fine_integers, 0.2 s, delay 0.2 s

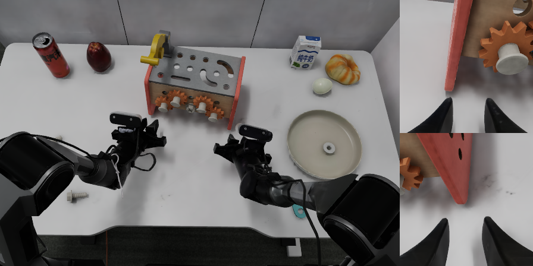R 338 -114 65, 76 10 -64, -8 -97 -25, 27. L 383 121 52, 82 -28 -49, -19 -96 22, 26. Camera -2 -5 851, 41 -1 -91, 3 -100 3
33816,-11423,6494,-26664,2567,-12244,2747,38328,12116,5221,24896,-911,13931,2586

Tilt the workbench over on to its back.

36210,-10642,5965,-26848,2037,-15393,2800,40472,13110,4437,25613,-2177,15677,2522
